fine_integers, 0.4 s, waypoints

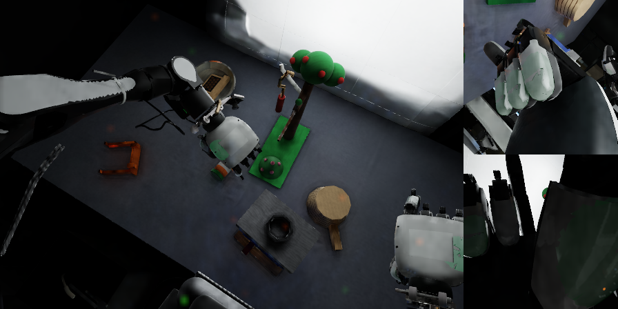R 408 -222 198, 42 22 -88, -84 -28 -47, 90, tips 30 129 74, 31 14 82, 22 75 8, 38 73 -4, 53 71 -16. L 397 156 53, -36 6 -93, -17 -99 0, 47, tips 26 -109 80, 25 -37 83, 19 -74 16, 36 -73 4, 52 -73 -8. Camera 186 16 740, 32 19 -93, 51 -86 0
40793,-22198,19765,-21970,15448,-3152,8979,2961,12937,7388,3079,1355,8246,2178,7501,831,3813,7267,-438,5332,7073,-1621,39739,15644,5288,-30469,2653,5794,4696,2565,-10916,8039,2548,-3669,8297,1902,-7371,1597,3555,-7335,431,5165,-7317,-750

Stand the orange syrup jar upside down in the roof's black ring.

40796,-22208,19762,-21968,15452,-3152,9494,2970,12891,7394,3094,1416,8247,2179,7501,831,3813,7267,-438,5332,7072,-1622,39547,15855,2869,-30492,2059,5722,5424,2576,-10862,8032,2552,-3715,8288,1903,-7370,1598,3553,-7335,428,5164,-7317,-751
